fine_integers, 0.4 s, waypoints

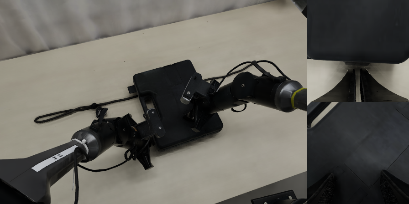R 328 -147 73, 29 36 -89, 79 -62 0, 54. L 270 4 20, 9 -34 -94, -98 -20 -2, 6. Camera 80 27 656, 45 -10 -89, -22 -98 0
32828,-14738,7337,-25779,-12546,-6319,5390,27049,445,1980,22384,-18415,4229,606

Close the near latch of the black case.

30989,-14590,4989,-25776,-12687,-5100,5430,27251,-1714,1906,22295,-18426,4532,544
